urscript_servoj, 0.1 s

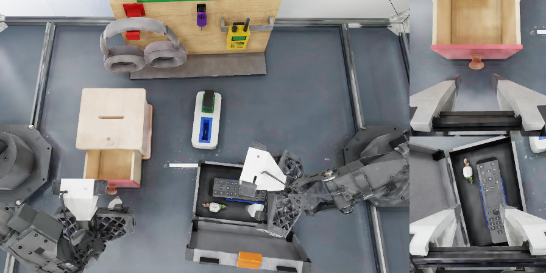R joints 20 -10 35 -20 42 53, -86 -114 144, 6 44 -90, 95 -29 -7, 52. L joints -39 8 29 30 79 -142, -99 200 90, 58 0 -82, 0 -100 0, 42. Camera -163 -9 792, 30 -1 -96, 0 -100 1
servoj([0.3506, -0.1681, 0.6108, -0.3539, 0.7366, 0.9190]) # right
rq_move(43) # right
servoj([-0.6735, 0.1395, 0.4987, 0.5200, 1.3818, -2.4760]) # left
rq_move(83) # left

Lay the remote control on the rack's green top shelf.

servoj([0.3252, -0.1926, 0.6508, -0.3790, 0.6752, 0.8003]) # right
rq_move(10) # right
rq_move(82) # left
